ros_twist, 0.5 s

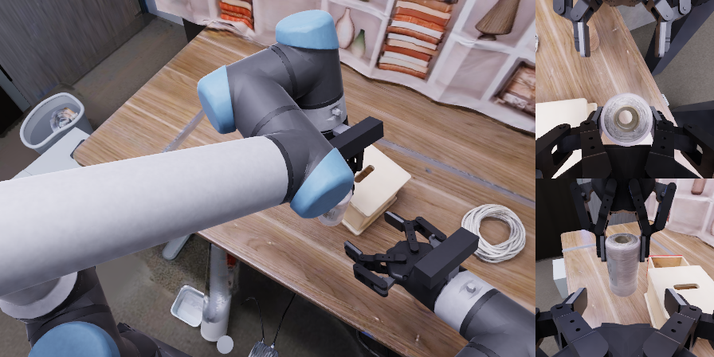R 397 -31 225, 38 82 -42, 91 -42 0, 85. L 427 46 234, -18 -38 -91, -91 42 0, 47. Camera 109 0 795, 44 25 -86, 50 -87 0

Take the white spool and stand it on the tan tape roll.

right_twist: {linear: {x: 0.000, y: -0.001, z: -0.001}, angular: {x: 0.00, y: 0.00, z: 0.00}}
right_gripper: {position: 0.085}
left_twist: {linear: {x: 0.000, y: 0.001, z: 0.000}, angular: {x: 0.00, y: 0.00, z: 0.00}}
left_gripper: {position: 0.007}
